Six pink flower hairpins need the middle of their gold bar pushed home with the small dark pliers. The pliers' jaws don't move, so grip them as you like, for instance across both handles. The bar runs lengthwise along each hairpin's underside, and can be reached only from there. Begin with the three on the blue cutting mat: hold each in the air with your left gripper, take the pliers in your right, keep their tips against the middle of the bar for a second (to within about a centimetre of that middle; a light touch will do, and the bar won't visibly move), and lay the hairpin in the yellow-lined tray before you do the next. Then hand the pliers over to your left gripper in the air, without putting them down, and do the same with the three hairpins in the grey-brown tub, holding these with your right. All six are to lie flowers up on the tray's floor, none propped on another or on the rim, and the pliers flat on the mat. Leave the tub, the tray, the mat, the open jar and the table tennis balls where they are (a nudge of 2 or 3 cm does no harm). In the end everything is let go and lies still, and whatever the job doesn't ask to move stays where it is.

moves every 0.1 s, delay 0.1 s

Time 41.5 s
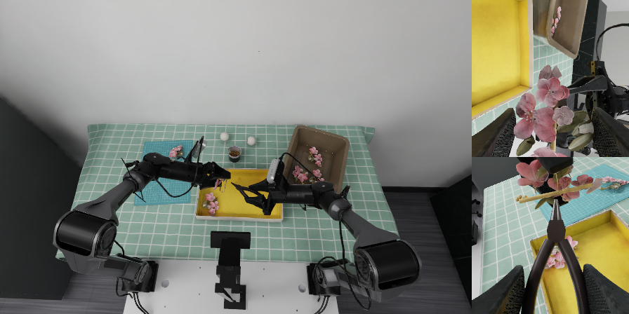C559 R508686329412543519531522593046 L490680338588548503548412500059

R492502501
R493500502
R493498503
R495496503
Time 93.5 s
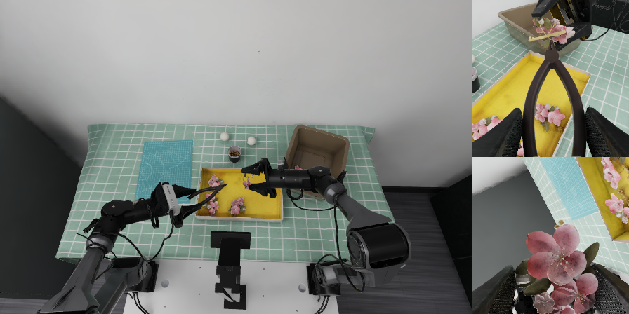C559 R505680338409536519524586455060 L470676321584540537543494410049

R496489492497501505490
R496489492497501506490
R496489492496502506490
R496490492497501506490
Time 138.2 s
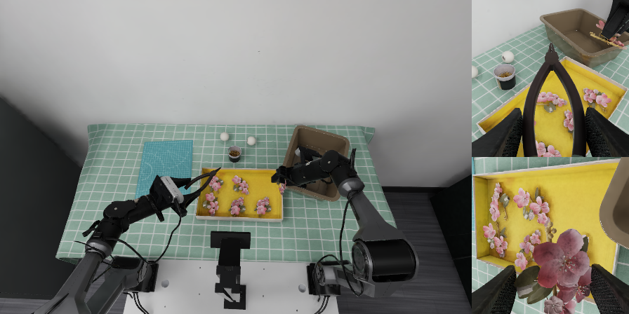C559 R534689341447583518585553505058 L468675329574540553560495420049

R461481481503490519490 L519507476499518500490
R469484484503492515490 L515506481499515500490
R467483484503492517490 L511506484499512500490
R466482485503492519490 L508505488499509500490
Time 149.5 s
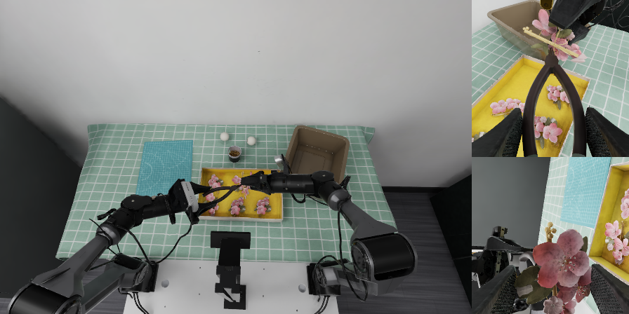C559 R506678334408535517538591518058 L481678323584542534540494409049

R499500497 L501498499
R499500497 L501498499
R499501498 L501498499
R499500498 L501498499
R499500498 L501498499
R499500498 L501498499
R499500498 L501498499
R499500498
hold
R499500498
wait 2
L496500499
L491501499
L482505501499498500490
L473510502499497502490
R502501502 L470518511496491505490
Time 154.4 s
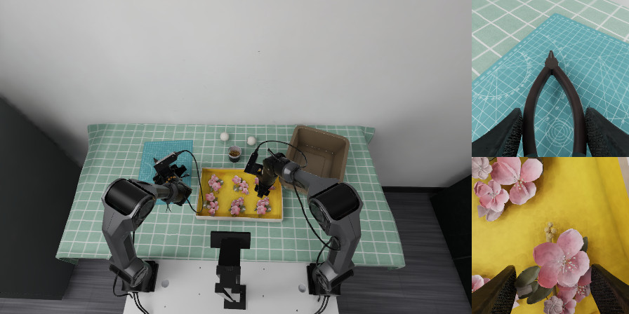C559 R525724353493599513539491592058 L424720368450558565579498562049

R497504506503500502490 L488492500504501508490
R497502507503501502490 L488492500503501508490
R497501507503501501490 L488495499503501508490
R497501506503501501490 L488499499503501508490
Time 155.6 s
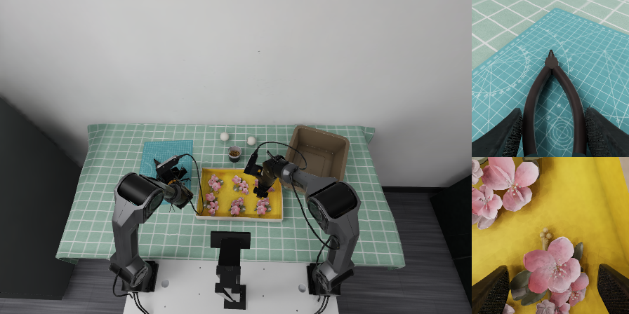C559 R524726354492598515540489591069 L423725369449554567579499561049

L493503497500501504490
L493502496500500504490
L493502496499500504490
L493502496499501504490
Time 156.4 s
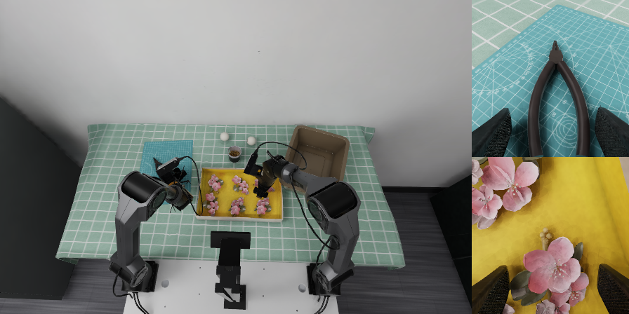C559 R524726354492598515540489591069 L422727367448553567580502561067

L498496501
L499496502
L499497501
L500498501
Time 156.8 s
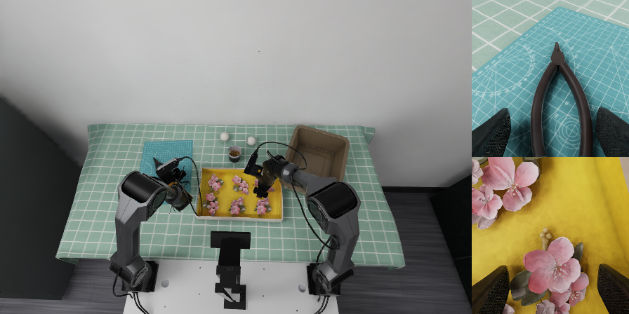C559 R524726354492598515540489591069 L422727368448552567580502560068

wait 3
R500498500 L500493501
R500496499 L500488500
R500490499 L501475500503500498500
R501484498 L501465499504500497500
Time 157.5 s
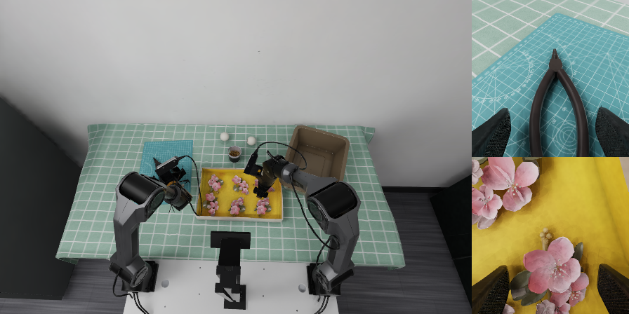C559 R524726354492598515540489591069 L422724368448551569580501560068

R503470498 L500460497506499495500
R505458498501500501500 L500460496507500494500
R510453499502500501500 L500471496506500495500
R516453498502500501500 L500483496504500496500
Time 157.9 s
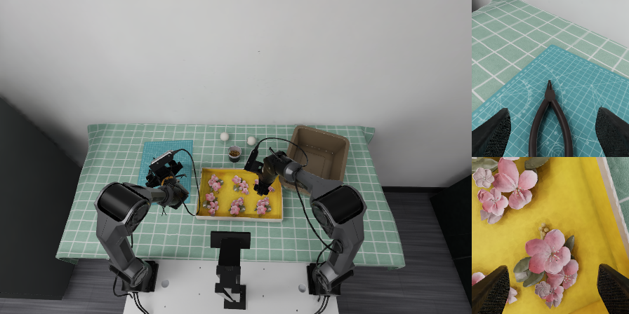C559 R524718354491598517539488591069 L422710369450547573580492559068

R518458498502501501500 L501490497502500497500
R524461496 L501495498
R528464494502501501500 L501498499
R531466493 L501501498
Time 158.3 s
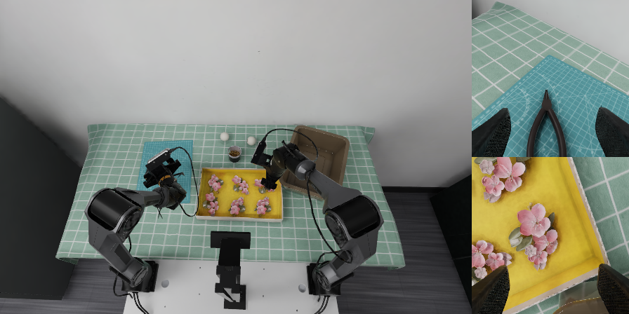C559 R531705355491598519540486591069 L422706368451545575580488559068

R521477494 L501502498
R520485491 L501501498
R520488490498499501500 L501501498
R521488489497500500500 L501502499
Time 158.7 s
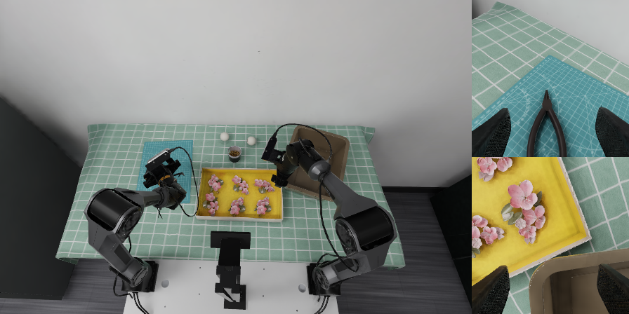C559 R539697354491597521540484590069 L422706368451545575579487559068

R519490488497500500500 L501502499
R515492489
R512493491
R510496491497500500500
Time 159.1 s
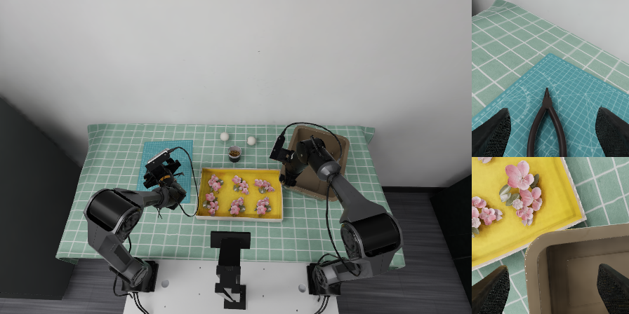C559 R544695352491598520540485591069 L422706368452546574579487560068

R509497490497500500500
R509497490497500500500
R509496491
R509497491497500501500
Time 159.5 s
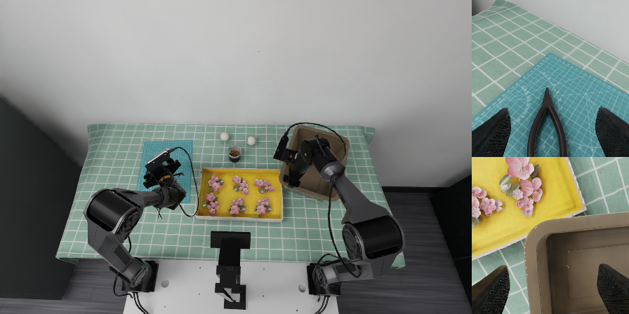C559 R547694351492598518539486591069 L422706368452546574579487560068

R506498492
R503499492
R501498493
R501498493
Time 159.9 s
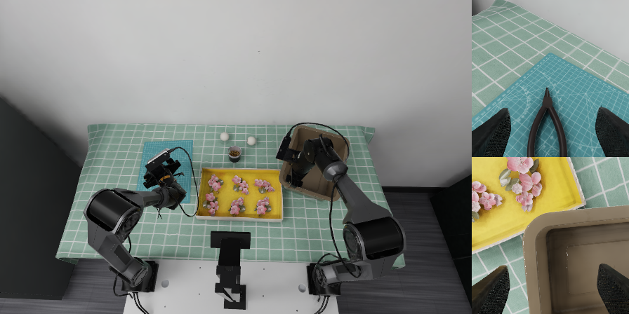C559 R548694351492598518539487591069 L422706368452546574579487560068

R501498494
R501498494
R501499495
R500500496
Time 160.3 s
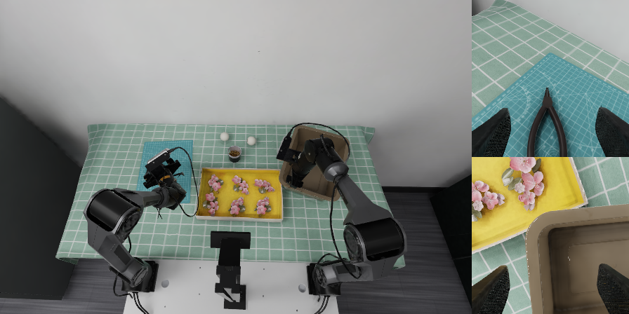C559 R548693350491598517540488591069 L422706368452546574579487560068

R500500498
hold
hold
hold
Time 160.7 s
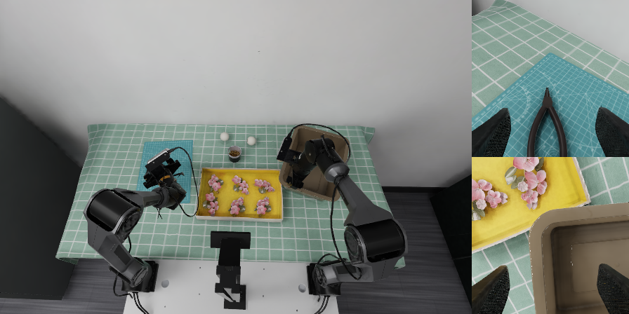C559 R548693349491598516540489591069 L422706368452546574579487560068

hold
hold
hold
hold
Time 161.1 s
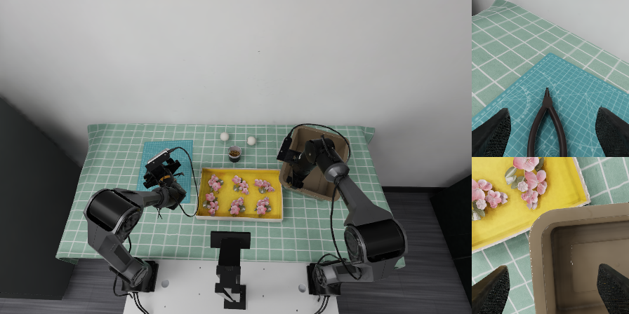C559 R548694349491598516540489591069 L422706368452546574579487560068

hold
hold
hold
hold
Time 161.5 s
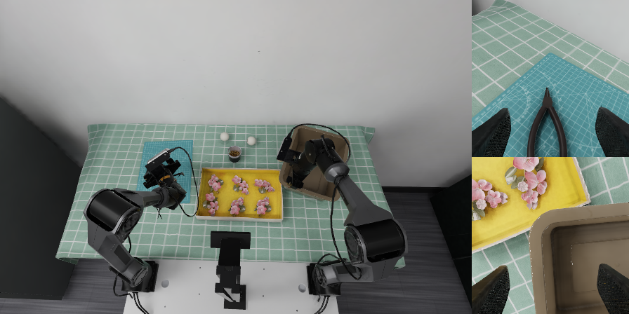C559 R548694349491598516540489591069 L422706368452546574579487560068

hold
hold
hold
hold
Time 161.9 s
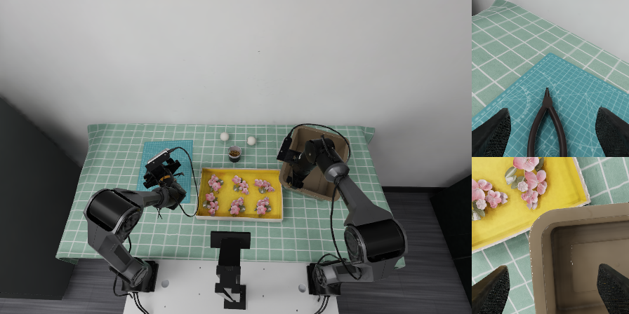C559 R548694349491598516540489591069 L422706368452546574579487560068

done
